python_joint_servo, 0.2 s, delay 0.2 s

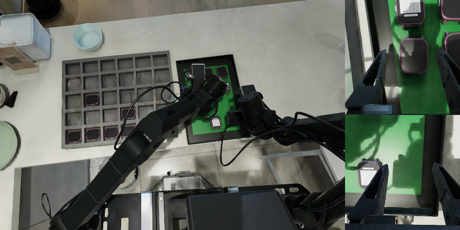R joints 31 109 -36 -16 -16 21, 320 -190 81, 49 4 -87, 9 -100 0, 53. L joints -50 151 -113 19 31 -37, 429 -45 53, 61 -3 -79, -5 -100 0, 57. Camera 134 56 799, 25 -1 -97, -6 -100 0
right.servo_j([0.547, 1.902, -0.627, -0.282, -0.286, 0.371])
right.gripper.move(0.053)
left.servo_j([-0.866, 2.628, -1.980, 0.328, 0.537, -0.653])
left.gripper.move(0.057)

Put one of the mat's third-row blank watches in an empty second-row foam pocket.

right.servo_j([0.543, 1.903, -0.630, -0.280, -0.289, 0.370])
left.servo_j([-0.868, 2.642, -1.975, 0.307, 0.538, -0.652])
left.gripper.move(0.055)
